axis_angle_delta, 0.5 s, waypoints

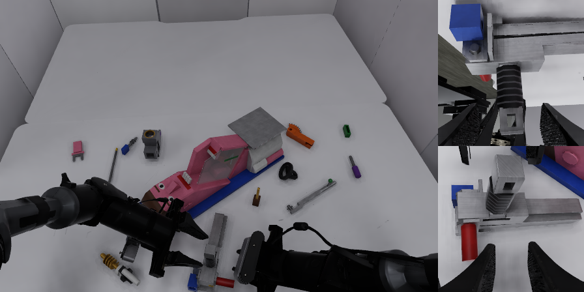R 207 -24 83, 38 57 -72, 91 -37 19, 27. L 230 60 104, -20 -75 -63, 97 -26 1, 49. Camera 7 37 688, 63 -5 -77, -8 -100 0

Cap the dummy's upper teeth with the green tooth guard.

right position: 17.8 -5.8 5.6; rotation: 0.05 0.15 -0.99 28.9; gripper: 4.0
left position: 1.9 5.6 6.6; rotation: 0.13 -0.98 -0.12 32.0; gripper: 5.0
